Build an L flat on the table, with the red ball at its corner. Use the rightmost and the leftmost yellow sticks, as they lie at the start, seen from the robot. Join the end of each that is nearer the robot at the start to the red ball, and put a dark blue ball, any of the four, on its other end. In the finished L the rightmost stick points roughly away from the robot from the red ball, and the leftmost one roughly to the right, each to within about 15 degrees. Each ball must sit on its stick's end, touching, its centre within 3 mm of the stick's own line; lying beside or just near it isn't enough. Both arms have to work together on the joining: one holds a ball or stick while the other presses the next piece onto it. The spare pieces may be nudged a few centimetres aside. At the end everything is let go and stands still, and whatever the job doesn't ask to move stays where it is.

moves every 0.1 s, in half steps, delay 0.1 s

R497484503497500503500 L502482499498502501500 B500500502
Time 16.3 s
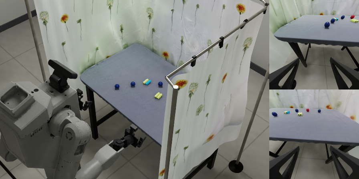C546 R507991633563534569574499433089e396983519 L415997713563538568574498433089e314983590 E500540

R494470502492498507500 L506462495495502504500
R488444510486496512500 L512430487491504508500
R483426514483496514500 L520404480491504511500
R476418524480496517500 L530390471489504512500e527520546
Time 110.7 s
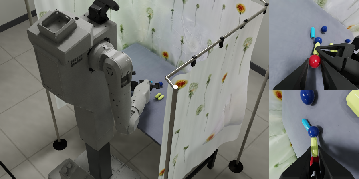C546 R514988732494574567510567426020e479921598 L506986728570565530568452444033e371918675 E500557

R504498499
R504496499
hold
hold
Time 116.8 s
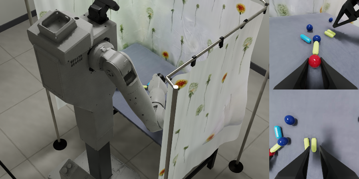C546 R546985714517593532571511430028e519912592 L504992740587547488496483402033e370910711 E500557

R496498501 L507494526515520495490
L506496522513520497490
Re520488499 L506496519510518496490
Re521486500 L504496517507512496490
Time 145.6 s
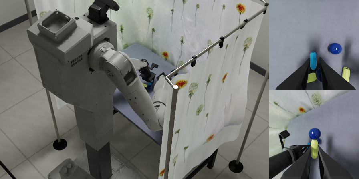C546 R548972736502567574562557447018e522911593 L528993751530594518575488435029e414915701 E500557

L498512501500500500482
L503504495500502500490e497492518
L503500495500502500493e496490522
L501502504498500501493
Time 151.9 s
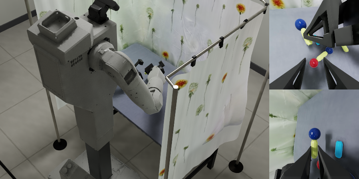C546 R522978764471564571558571460018e516911623 L509981751564576516541484410051e373903727 E500557

R506496500
R504496502
R503496500
R503494500
R500496500
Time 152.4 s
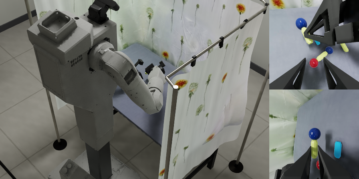C546 R522978764472564572558571460018e517911623 L509981751564576516541484410051e373903727 E500557

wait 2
R498496501
hold
R498496501
R498496501
R500496500 Le499512474
Le500526448
L499502493e502534432
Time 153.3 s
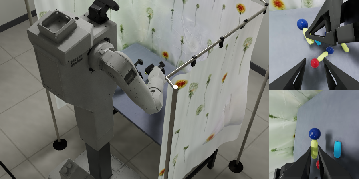C546 R523978764472564572558571460018e517911623 L509980753564575517541485410051e373904724 E500557

L501506480e505536427
L498506489e507534423
L494498508
L491498511
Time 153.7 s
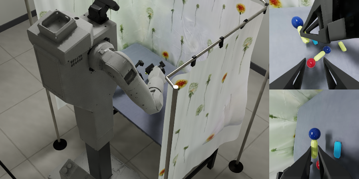C546 R523978764472564572558571460018e517911623 L510981748564575514540483410051e374910714 E500557

L490496516
L493496517
L497498505
L499500496
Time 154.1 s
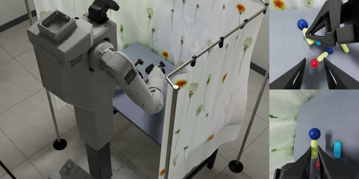C546 R523978764472564572558571460018e517911623 L509980752564575516541485410051e374911712 E500557

L500498494
hold
L500496506
L500494506
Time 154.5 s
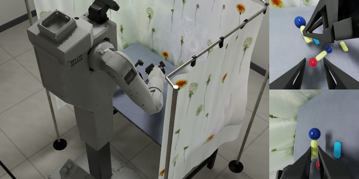C546 R523978764472564572558571460018e517911623 L509981750564576515540484410051e374911711 E500557

L501496502
L501496502
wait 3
L500498500503506497500
L499498498506510492500
L496500498508518485500
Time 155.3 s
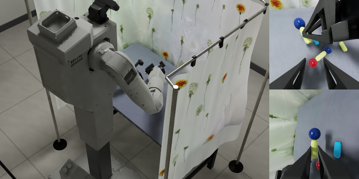C546 R523978764472564572558571460018e517911623 L510980749566574514538484409051e373911712 E500557

L485506505511524482500
L481510511516526481500
L482508513517526480500
L487506509516526478500
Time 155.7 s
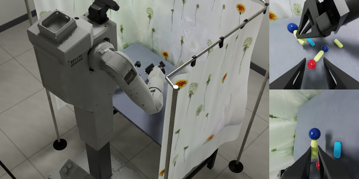C546 R523978764472564572558571460018e517911623 L509981748578563507519487403051e370908716 E500557

L488504505514528480500
L488504505513526481500
L489504509511522482500
L492502509508514488500
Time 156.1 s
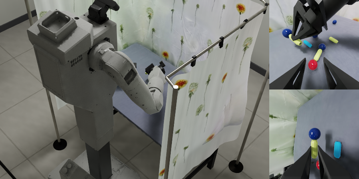C546 R523978764472564572558571460018e517911623 L508982747587550496498495400051e368906719 E500557

L494502505505508493500
L496500501503504497500
hold
hold
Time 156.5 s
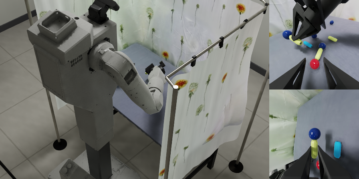C546 R523978764472564572558571460018e517911623 L507983748588546493492499400051e369905721 E500557

hold
L500506500
L501512502
L504522502
L506524498
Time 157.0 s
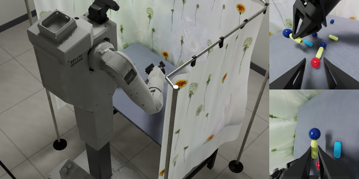C546 R523978764472564572558571460018e517911623 L506985749588546493492499400051e369905721 E500557

L508520491
L506508492
L503508497
L503508500
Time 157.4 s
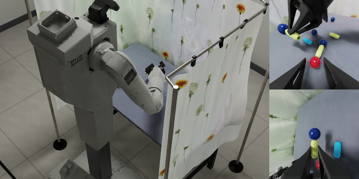C546 R523978764472564572558571460018e517911623 L507989748588546493492499400051e372907720 E500557

L502512499
L503512495
L503510495500500500468
L503508497500500500468
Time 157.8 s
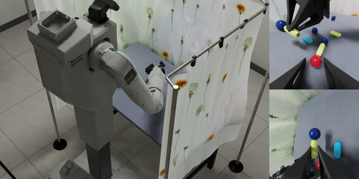C546 R523978764472564572558571460018e517911623 L507991749588546493492499400045e373907719 E500557

L503502497499500498480
L502502499500500500486
L500500497500500500486
L500500500500500500486
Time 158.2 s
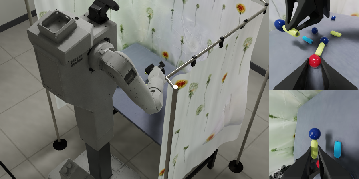C546 R523978764472564572558571460018e517911623 L507992749589545493492500400033e374908719 E500557

L500500497
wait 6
L500496500497500503490
L501496502494500502490
L501492504491498505490
